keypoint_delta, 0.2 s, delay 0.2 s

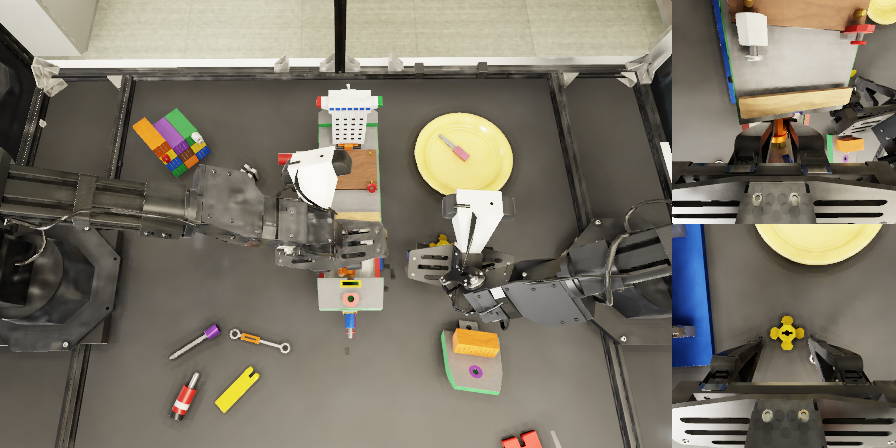R 178 663 170, 2 87 49, 100 1 -5, 62. L 16 601 143, 32 94 5, 95 -33 2, 13. Camera 684, -1 95 32, 100 1 0

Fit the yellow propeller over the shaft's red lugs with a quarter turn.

R502506507494499500503499500 L500500500488504500512496500
